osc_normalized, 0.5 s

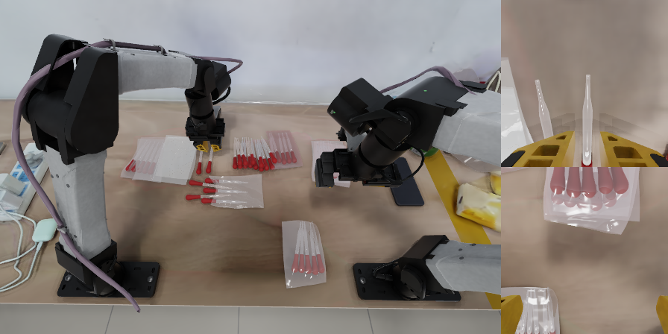R 181 -198 115, 17 -1 -99, 0 -100 1, 93. L 344 129 25, -5 0 -100, 0 -100 0, 15. Camera -79 1 562, 55 2 -83, 1 -100 -2

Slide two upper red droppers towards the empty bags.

[0.000, 0.000, 0.000, 0.000, 0.000, 0.000, -1.00, 0.014, -0.310, 0.025, -0.008, 0.144, 0.240, 0.46]
